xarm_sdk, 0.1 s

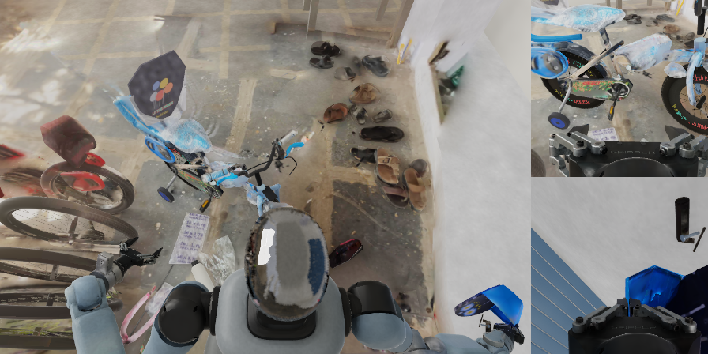R 64 -956 329, 38 -78 -49, 54 62 -57, 3. L 298 459 559, 75 -30 -59, -38 -93 -2, 104. Camera -137 35 1660, 55 0 -83, 1 -100 1
right.set_servo_cartesian([63.6, -956.2, 328.6, -130.7, 41.3, 176.5])
right.set_gripper_position(23)
left.set_servo_cartesian([297.8, 458.8, 558.5, -178.4, -54.1, -23.4])
left.set_gripper_position(850)

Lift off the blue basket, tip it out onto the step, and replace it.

right.set_servo_cartesian([77.2, -943.6, 345.5, -126.8, 32.4, 185.9])
right.set_gripper_position(0)
